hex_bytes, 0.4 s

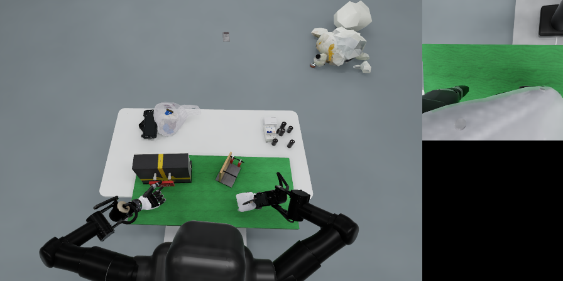R 200 1134 234, 30 92 -26, -95 31 -1, 67, tips -57 100 189, -60 185 202, -63 120 151, -83 124 141, -103 129 132. L -235 1110 343, 47 0 88, 1 100 0, 59, tips 35 101 188, 37 193 197, 43 126 147, 64 131 139, 85 135 132. Camera 1286, 1 88 47, 100 -1 0

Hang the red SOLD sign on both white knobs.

80080080080080080032B8008008008008008008008008008008008008008008007DE7FC832800800800DB0800800800800800800800800800800800800800800800
